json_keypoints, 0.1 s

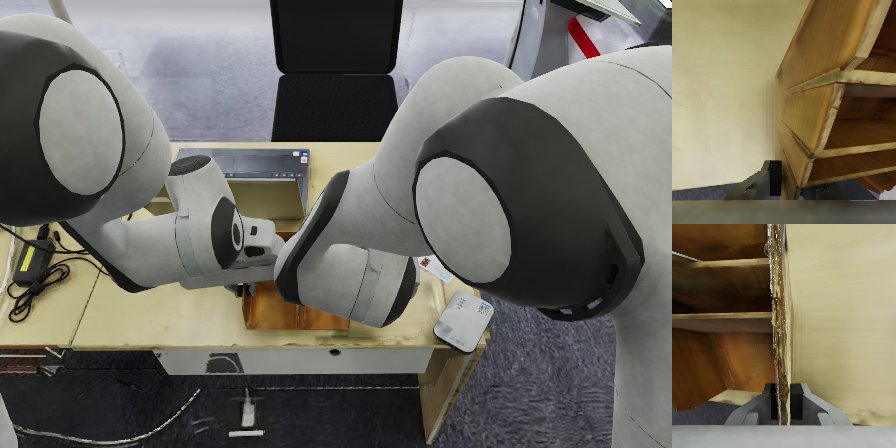R 444 -30 73, 10 18 -98, 3 -98 -18, 5. L 457 165 77, -14 -17 -98, 2 -99 17, 6. Camera -1 5 807, 65 -1 -76, -1 -100 1
{"right": {"points": [431.5, -51.0, 190.5, 443.3, -17.3, 75.3, 444.0, -42.2, 70.9]}, "left": {"points": [473.5, 185.3, 194.5, 457.4, 152.1, 79.6, 456.8, 178.2, 75.2]}}

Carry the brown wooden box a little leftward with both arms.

{"right": {"points": [431.7, -52.8, 185.2, 443.7, -0.9, 73.2, 444.7, -62.6, 62.2]}, "left": {"points": [472.1, 186.9, 188.5, 456.7, 135.6, 76.6, 454.8, 197.5, 66.1]}}
